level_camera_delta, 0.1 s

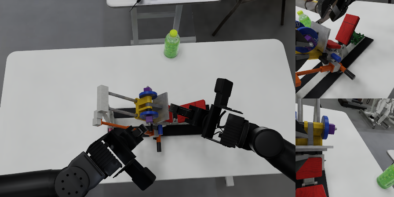R 94 897 316, -62 62 47, 72 69 4, 29. L -20 889 243, 40 74 54, -62 66 -43, 14. Camera 1107, 0 93 37, 100 0 0

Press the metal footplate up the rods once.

R500500500500500500499 L506574455502475481488
